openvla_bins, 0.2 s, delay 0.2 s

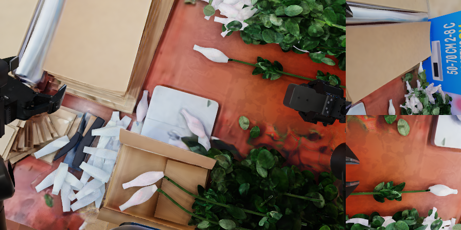R 303 -45 938, -27 -21 94, 26 -96 -13, 24. L -257 -88 791, 42 -58 70, 86 50 -10, 107. Camera 1002, 0 -20 -98

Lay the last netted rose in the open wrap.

134 118 136 128 129 128 58 128 128 128 128 128 128 255
